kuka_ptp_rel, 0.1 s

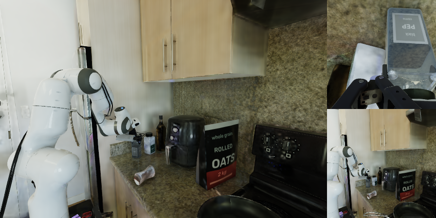R joints 34 14 -1 -130 -12 177 9, 545 380 115, 45 29 -84, -55 83 -1, 59. Camera 25 -647 530, 61 78 -14, 79 -62 -2

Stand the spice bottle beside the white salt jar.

PTP_REL {A1 -0.08, A2 -0.02, A3 0.06, A4 -0.04, A5 0.03, A6 0.01, A7 -0.09}
GRIP(18.7)
